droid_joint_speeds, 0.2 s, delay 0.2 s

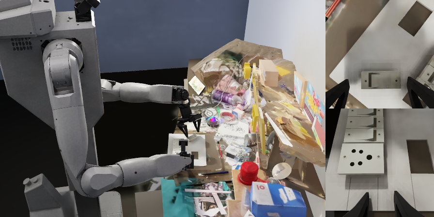R joints -4 -37 27 89 0 -12 55, 495 -157 17, 18 71 -69, 97 -24 1, 31. L joints 14 10 -23 -84 -38 40 66, 585 19 51, 21 -45 -87, -91 -41 -1, 73. Torso joints -203. Base. Camera 136 -1534 1307, 15 81 -56, 98 -18 0

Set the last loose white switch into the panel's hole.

[0.00, 0.00, 0.00, 0.00, 0.00, 0.00, 0.00, 0.66, -0.01, -0.03, 0.00, 0.07, 0.00, -0.06, -0.02, 0.19, 0.000, 0.000, 0.000, 0.00]
